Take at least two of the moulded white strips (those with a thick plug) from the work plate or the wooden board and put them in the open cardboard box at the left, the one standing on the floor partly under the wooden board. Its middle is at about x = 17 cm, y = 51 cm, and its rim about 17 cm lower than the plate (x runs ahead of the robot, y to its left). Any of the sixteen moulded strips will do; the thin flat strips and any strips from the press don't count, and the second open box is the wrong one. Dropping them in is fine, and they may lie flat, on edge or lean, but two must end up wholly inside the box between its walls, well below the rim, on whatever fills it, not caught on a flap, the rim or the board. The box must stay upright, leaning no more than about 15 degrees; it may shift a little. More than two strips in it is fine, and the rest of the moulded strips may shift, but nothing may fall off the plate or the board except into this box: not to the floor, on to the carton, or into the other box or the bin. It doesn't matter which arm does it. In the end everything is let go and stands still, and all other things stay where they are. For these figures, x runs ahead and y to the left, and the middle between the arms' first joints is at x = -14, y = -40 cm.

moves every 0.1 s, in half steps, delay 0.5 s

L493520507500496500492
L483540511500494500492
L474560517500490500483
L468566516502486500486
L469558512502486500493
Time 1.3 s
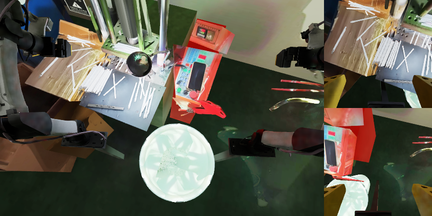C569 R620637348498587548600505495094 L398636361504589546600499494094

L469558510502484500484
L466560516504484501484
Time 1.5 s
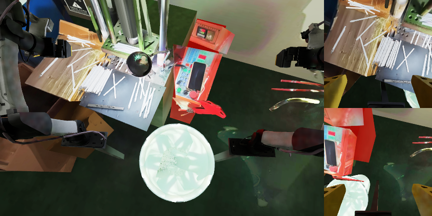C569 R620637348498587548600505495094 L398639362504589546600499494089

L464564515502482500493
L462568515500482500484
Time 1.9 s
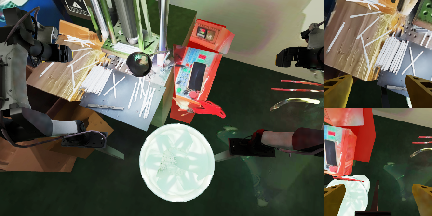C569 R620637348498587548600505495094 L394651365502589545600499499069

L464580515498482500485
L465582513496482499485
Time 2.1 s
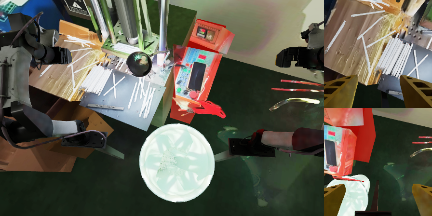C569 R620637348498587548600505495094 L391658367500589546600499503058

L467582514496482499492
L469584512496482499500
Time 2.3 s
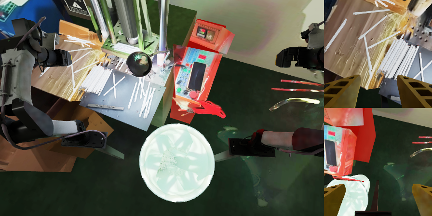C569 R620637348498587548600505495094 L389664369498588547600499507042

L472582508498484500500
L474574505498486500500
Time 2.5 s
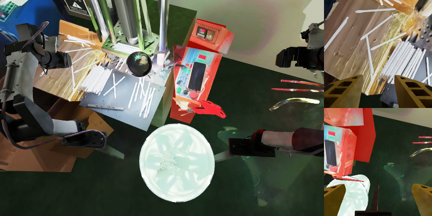C569 R620637348498587548600505495094 L387669370496588547600499509039

L479556502496488499500
L484546501498492500500
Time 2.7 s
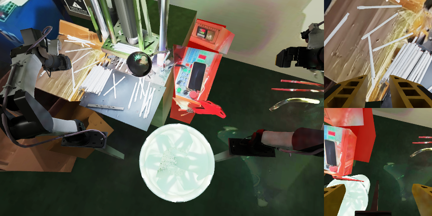C569 R620637348498587548600505495094 L384677372494588547599499514028

L485540501500494500500
L488538498
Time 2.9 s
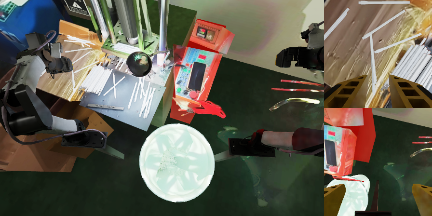C569 R620637348498587548600505495094 L382684374493588547599499517027

L490534498
L490528500
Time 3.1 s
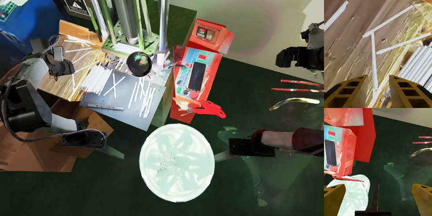C569 R620637348498587548600505495094 L381688374492589546598499518027

L490520500
L490520498
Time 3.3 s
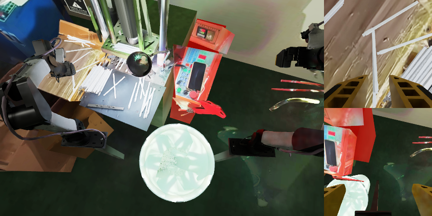C569 R620637348498587548600505495094 L381692374491588546598499519027

L490520500
L492522500
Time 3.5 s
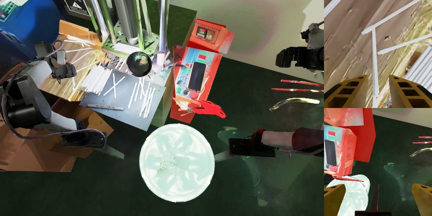C569 R620637348498587548600505495094 L381695374491589545598499520027

L492520498
L492514498
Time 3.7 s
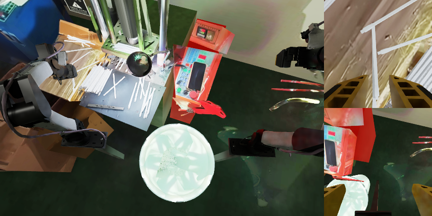C569 R620637348498587548600505495094 L381696374491589545598499520027

L492508500
L492506500
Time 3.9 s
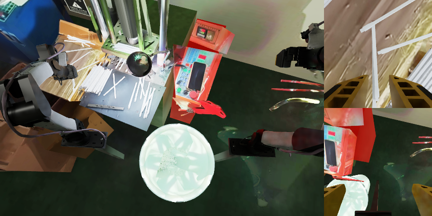C569 R620637348498587548600505495094 L380698374491589546598499520027

L492504500
L492504500
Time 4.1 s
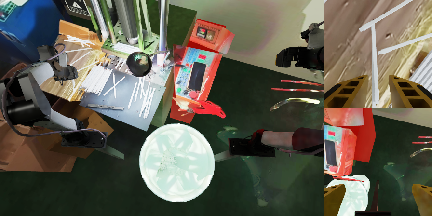C569 R620637348498587548600505495094 L380699374491589545598499520027

L492504500
L492504500
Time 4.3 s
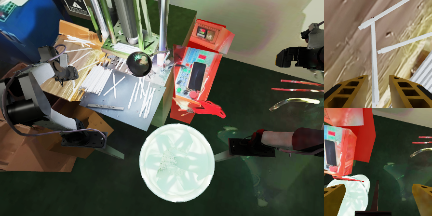C569 R620637348498587548600505495094 L380700374492589545598499520027

L492504500
L492504500
L494504499
L496502499
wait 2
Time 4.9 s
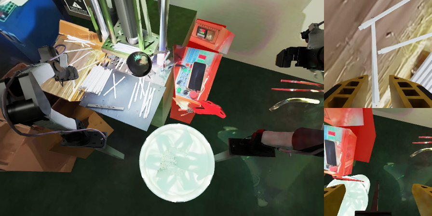C569 R620637348498587548600505495094 L380700374491589545598499520027

L495512503
L493524505
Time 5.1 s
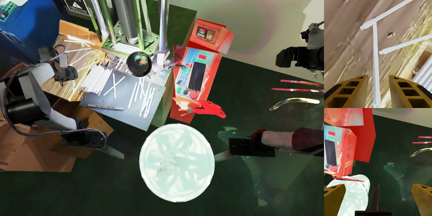C569 R620637348498587548600505495094 L380700374491589545598499521027

L494532501
L496532497
L498526498
L500522498
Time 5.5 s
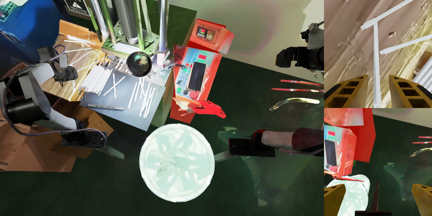C569 R620637348498587548600505495094 L379701374491588546598499521027

L503520496
L504522491
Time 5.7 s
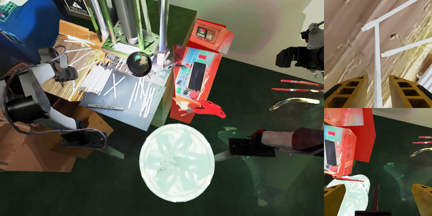C569 R620637348498587548600505495094 L378703375490589545598499522027

L508528483
L508532479492502498500
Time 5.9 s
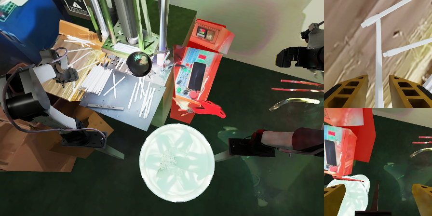C569 R620637348498587548600505495094 L378706375490589545597499522027

L511532478491502496473
L511532476489502496473
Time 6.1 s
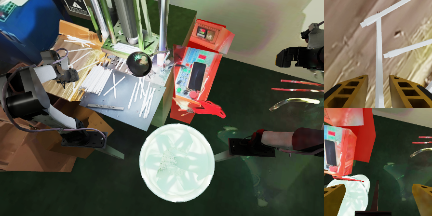C569 R620637348498587548600505495094 L378706375490588547598500522027

L513530476489502496493
L513530478489502496500
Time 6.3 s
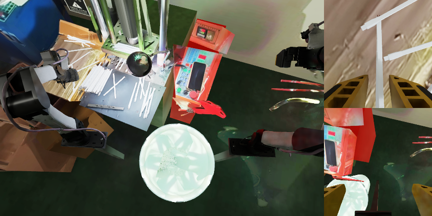C569 R620637348498587548600505495094 L378706376489587548598500522027

L513528478489502496500
L513530478489502496500
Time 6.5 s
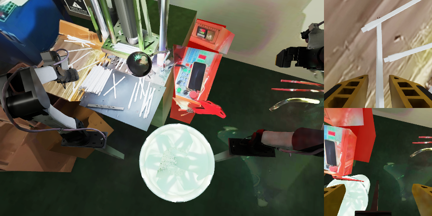C569 R620637348498587548600505495094 L377706376488586549597501523008

L510496482493502496496
L509462486496502497496
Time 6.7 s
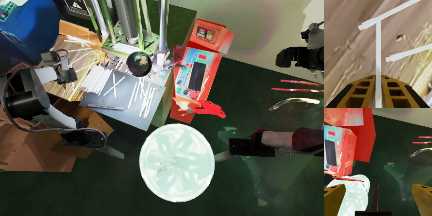C569 R620637348498587548600505495094 L377706376488586549597501523005

L511434476
L509410475
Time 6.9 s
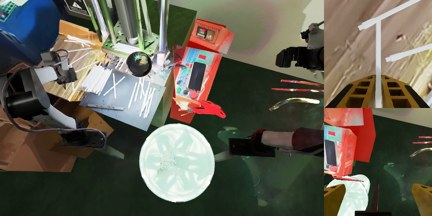C569 R620637348498587548600505495094 L377706376488586549597501523005

L480396490509502504496
L452390504513504505496
L446420513511506504496
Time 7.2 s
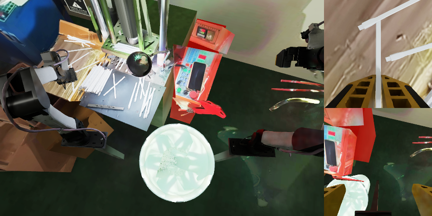C569 R620637348498587548600505495094 L378706375488587548597501523005

L460450516510510502496
L474468515508512500496
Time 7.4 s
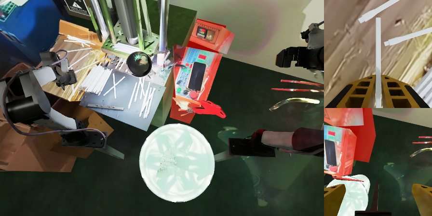C569 R620637348498587548600505495094 L380703368490591541597500523005

L481476514506512499496
L485480515506510499496
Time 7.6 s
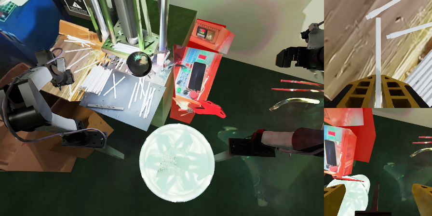C569 R620637348498587548600505495094 L376696366488590541597500526005

L492478519506510499496
L492478517506510499496
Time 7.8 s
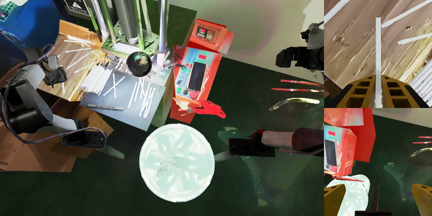C569 R620637348498587548600505495094 L371693366487590543596501527005

L491480516506510499496
L487482514507508497496
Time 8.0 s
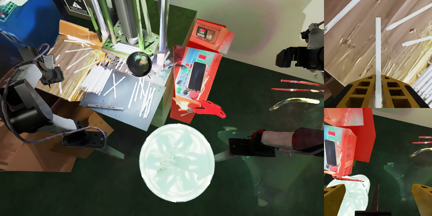C569 R620637348498587548600505495094 L369692366487590543596501527005

L489482516505508497496
L494480517506508499496
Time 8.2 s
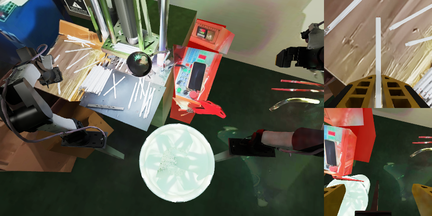C569 R620637348498587548600505495094 L368693366488590542597501526005

L498478520508508500496
L500476518508508500496
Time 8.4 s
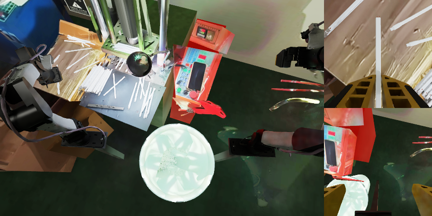C569 R620637348498587548600505495094 L367693366488590542597501525005

L500478518508508500496
L500478518508508500496
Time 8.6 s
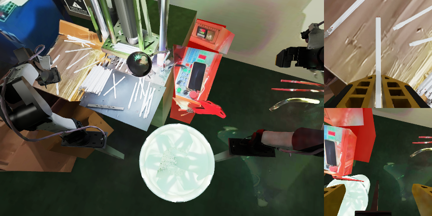C569 R620637348498587548600505495094 L366693365488590542597501526005

L500476518506506499496
L502478519506506499496
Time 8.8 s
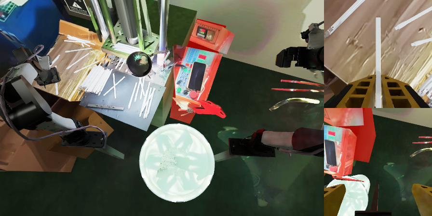C569 R620637348498587548600505495094 L365693365489590542597500525005

L500476518508506500496
L500478518508506500496
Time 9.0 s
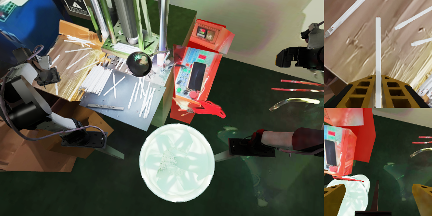C569 R620637348498587548600505495094 L365693365489590542597500525005

L502478519506506499496
L502478519506506499496
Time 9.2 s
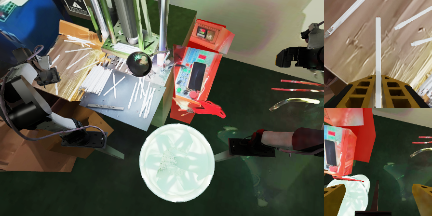C569 R620637348498587548600505495094 L365693365489590542597500525005

L502478519508506500496
L503478517508506500496
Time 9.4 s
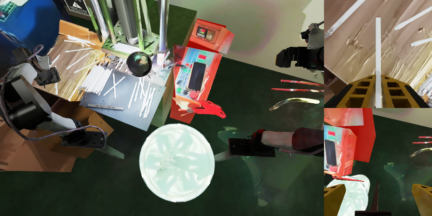C569 R620637348498587548600505495094 L365693365489590542597500525005

L487478516506502499496
L472478517506500499496
L446478515508494500496
L432478515508490500496
L409478514508486502496
L392478517508482502496
L370478514508478502496
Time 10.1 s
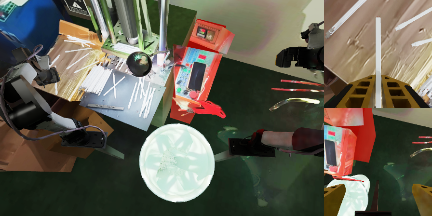C569 R620637348498587548600505495094 L363693365488590541596500527005

L357478512508474502496
L349478510506472501496
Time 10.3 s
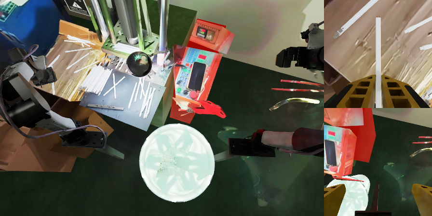C569 R620637348498587548600505495094 L357693365487590541595500532005

L349480510506470501496
L349486510506468501496
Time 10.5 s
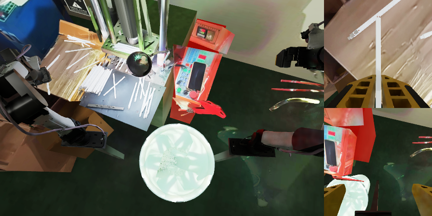C569 R620637348498587548600505495094 L348693365483590540592500538005

L348490506505466503496
L348510504504464503496
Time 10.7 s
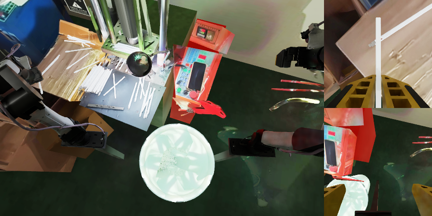C569 R620637348498587548600505495094 L339693365480590539589500545005

L351528502504462503496
L369562502502462502496
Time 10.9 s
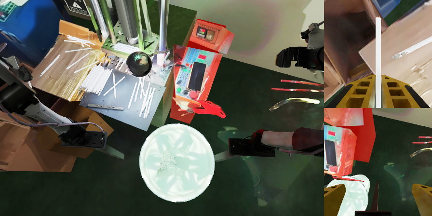C569 R620637348498588548600505495094 L323693365476590537584500554005

L388586499502460500496
L416610503502464502496
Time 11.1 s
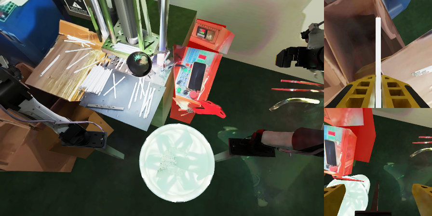C569 R620637348498588548600505495094 L310694365473590535578499562005

L435622507502468502496
L458630506502478502496
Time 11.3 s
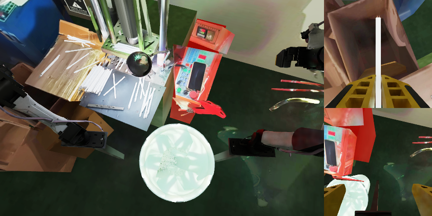C569 R620637348498588548600505495094 L297697365469589533572500570005

L468634508502488502496
L476636505500494500496
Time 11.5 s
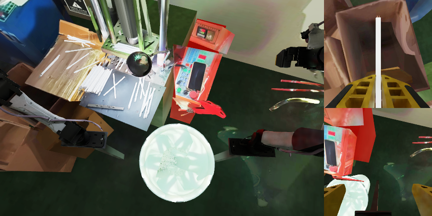C569 R620637348498588548600505495094 L288705364467590529564499576005

L479640504
L478640506
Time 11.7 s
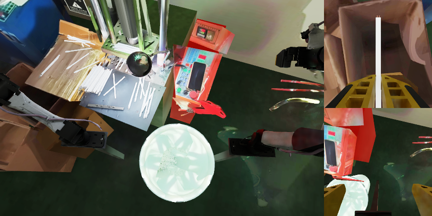C569 R620637348498588548600505495094 L282717365464590526558499582005

L478638506
L482622507
